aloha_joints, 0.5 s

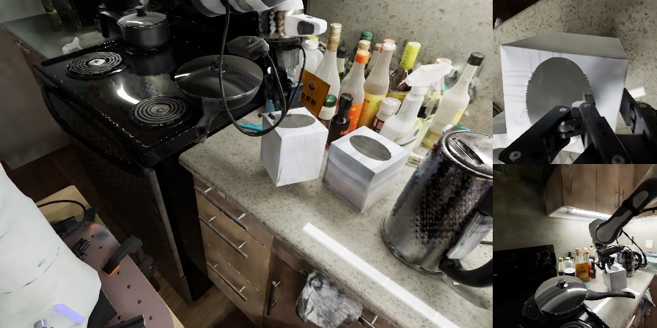R joints -5 11 5 -121 -18 124 36, 535 -51 152, -14 -24 -96, 38 88 -28, 30. Camera 73 -393 534, 52 52 -68, 71 -71 0
[-0.080, 0.193, 0.082, -2.106, -0.314, 2.157, 0.624, 0.34]

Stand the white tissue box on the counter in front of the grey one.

[-0.229, 0.009, -0.045, -2.374, -0.350, 2.398, 0.170, 0.34]
